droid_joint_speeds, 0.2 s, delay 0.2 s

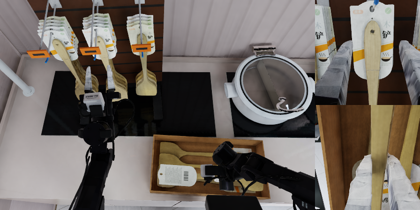R joints 50 106 -77 44 5 -39, 209 -55 98, -1 27 -96, 100 -1 -2, 17. L joints -2 87 -65 -52 9 3, 431 337 480, 91 11 40, 13 -99 -1, 49. Camera 72 161 1042, 42 2 -91, 3 -100 0

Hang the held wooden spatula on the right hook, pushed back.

[0.01, 0.00, -0.03, 0.02, 0.00, 0.01, 1.00, -0.02, -0.05, -0.02, 0.08, 0.01, 0.01, 0.50]
